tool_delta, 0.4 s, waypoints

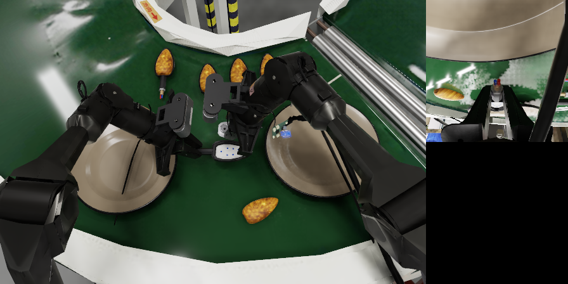R -40 747 424, -46 88 12, -11 8 -99, 32. L -112 814 408, 64 76 -4, 6 1 100, 14. Camera 856, -9 88 46, 100 10 0

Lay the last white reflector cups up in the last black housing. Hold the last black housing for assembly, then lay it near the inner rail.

R520502541493501497489 L512505512498500500486
